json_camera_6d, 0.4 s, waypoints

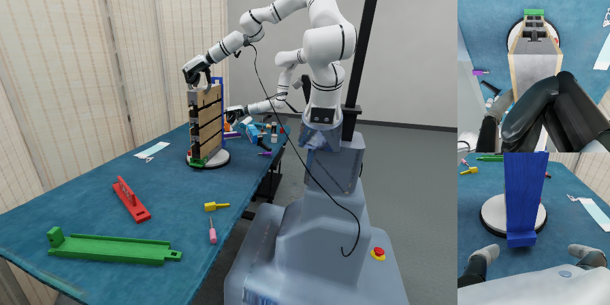R -18 -157 1281, -53 71 -46, -83 -34 45, 89, tips -5 72 142, -12 149 152, -15 87 76, -34 79 72, -51 80 66. L -117 -247 961, 9 78 61, -94 -14 31, 50, tips 4 86 131, 20 131 151, 21 87 84, 37 78 73, 54 80 67. Camera 486, -1 -92 -40
{"right": {"position": [-0.018, -0.157, 1.281], "rotation": [-0.163, -0.618, -0.769, -0.829, -0.337, 0.446], "gripper": 0.089, "thumb": [-0.005, 0.072, 0.142], "index": [-0.012, 0.149, 0.152], "middle": [-0.015, 0.087, 0.076], "ring": [-0.034, 0.079, 0.072], "little": [-0.051, 0.080, 0.066]}, "left": {"position": [-0.117, -0.247, 0.961], "rotation": [-0.330, 0.604, -0.726, -0.940, -0.138, 0.312], "gripper": 0.050, "thumb": [0.004, 0.086, 0.131], "index": [0.020, 0.131, 0.151], "middle": [0.021, 0.087, 0.084], "ring": [0.037, 0.078, 0.073], "little": [0.054, 0.080, 0.067]}}

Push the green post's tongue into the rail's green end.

{"right": {"position": [-0.018, -0.157, 1.281], "rotation": [-0.162, -0.619, -0.769, -0.829, -0.336, 0.446], "gripper": 0.092, "thumb": [-0.005, 0.072, 0.142], "index": [-0.012, 0.148, 0.152], "middle": [-0.015, 0.087, 0.076], "ring": [-0.034, 0.079, 0.072], "little": [-0.051, 0.080, 0.066]}, "left": {"position": [-0.116, -0.247, 0.961], "rotation": [-0.327, 0.607, -0.724, -0.941, -0.138, 0.309], "gripper": 0.068, "thumb": [0.004, 0.083, 0.134], "index": [0.019, 0.136, 0.152], "middle": [0.021, 0.087, 0.084], "ring": [0.037, 0.078, 0.072], "little": [0.054, 0.080, 0.067]}}
